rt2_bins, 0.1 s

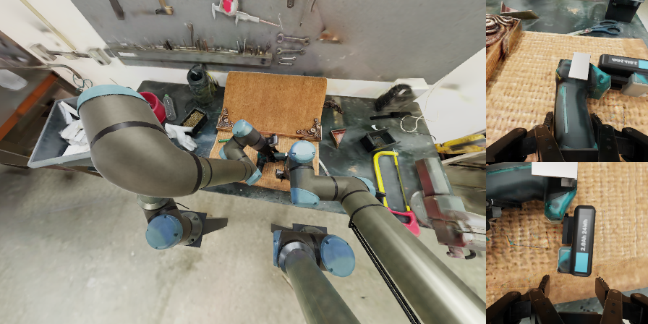R 278 -190 72, -3 -12 -99, -17 -98 13, 64. L 419 -128 55, -1 -62 -78, -100 -1 2, 52. Camera 84 -10 765, 37 9 -92, 11 -99 -5

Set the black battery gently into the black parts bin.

0 132 128 128 128 128 124 70 128 128 128 128 128 128 220
